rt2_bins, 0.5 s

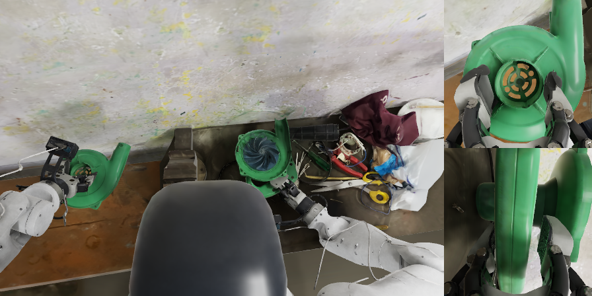R 405 -207 80, 74 67 -8, 7 3 100, 52. L 410 346 255, 63 -17 -76, -34 -94 -7, 64. Camera 56 -31 1208, 39 -2 -92, -6 -100 -1

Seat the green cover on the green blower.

0 129 127 126 127 129 130 133 146 76 141 129 124 120 208
